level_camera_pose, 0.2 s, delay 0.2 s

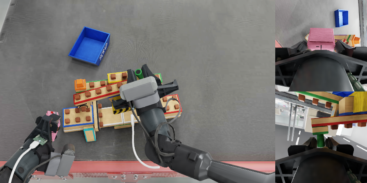R 22 574 356, -22 13 97, -94 22 -25, 18. L -213 680 231, 11 67 73, 36 -72 60, 63. Camera 840, 3 88 47, 100 -3 0
R505643339478513597406522475018 L447670308511567573536428560063

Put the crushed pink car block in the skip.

R510649340477512597403508476014 L445665312514563577501423563060
